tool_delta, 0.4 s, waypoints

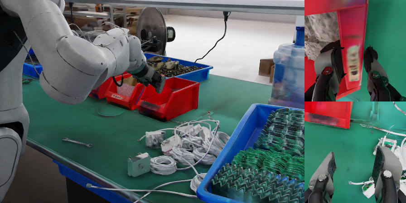R 9 334 1114, 41 64 65, 85 0 -53, 56. L -302 471 1529, 28 93 25, -58 37 -72, 28. Camera 525, 0 33 94, 100 0 0

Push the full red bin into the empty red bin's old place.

R500500500500500500499 L498492505501500499472
